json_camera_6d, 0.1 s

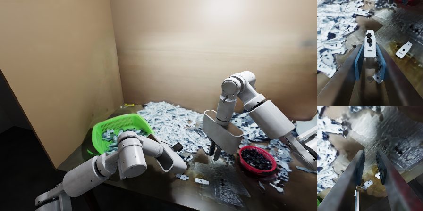R 232 210 636, 2 85 52, 41 47 -78, 19. L 106 231 638, 61 42 67, 50 45 -74, 19. Base. Camera 590, -2 -86 -52
{"right": {"position": [0.232, 0.210, 0.636], "rotation": [0.910, -0.234, 0.343, 0.414, 0.470, -0.779], "gripper": 0.019}, "left": {"position": [0.106, 0.231, 0.638], "rotation": [0.612, -0.789, -0.058, 0.505, 0.446, -0.739], "gripper": 0.019}, "base": [0.000, 0.000, 0.000]}

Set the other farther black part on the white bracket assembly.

{"right": {"position": [0.244, 0.208, 0.634], "rotation": [0.911, -0.233, 0.341, 0.412, 0.470, -0.780], "gripper": 0.019}, "left": {"position": [0.089, 0.206, 0.634], "rotation": [0.561, -0.828, 0.002, 0.606, 0.409, -0.682], "gripper": 0.014}, "base": [0.000, 0.000, 0.000]}
